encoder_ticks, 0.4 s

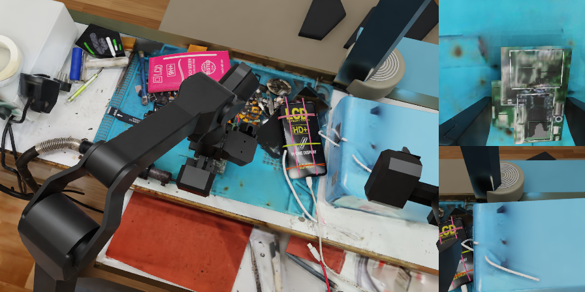R joints -1 70 74 -44 1 0, 355 -237 288, 77 -2 -64, -2 -100 1, 86. L joints -22 124 92 -61 1 70, 367 76 22, -4 0 -100, -100 4 4, 44. Camera 150 -6 751, 32 9 -94, 27 -96 0
2041,2845,2891,1550,2057,2049,86,1793,3454,3099,1356,2055,2842,44

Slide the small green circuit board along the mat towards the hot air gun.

2041,2845,2891,1550,2057,2049,86,1866,3408,3021,1397,2051,2941,39
